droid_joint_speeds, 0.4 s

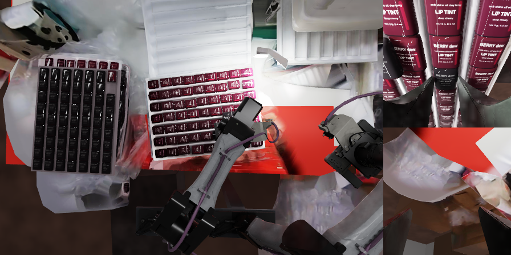R joints -43 109 110 -91 0 -90, 228 -395 281, -2 1 -100, 73 -68 -2, 87. L joints -34 115 80 -54 2 49, 301 -50 118, 0 -5 -100, -99 -12 1, 30. Camera 295 -2 939, 4 6 -100, 0 -100 -6

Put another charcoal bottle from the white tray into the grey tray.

[0.00, 0.00, 0.00, 0.00, 0.00, 0.00, 0.00, 0.07, -0.11, 0.16, -0.09, 0.02, -0.02, 0.70]
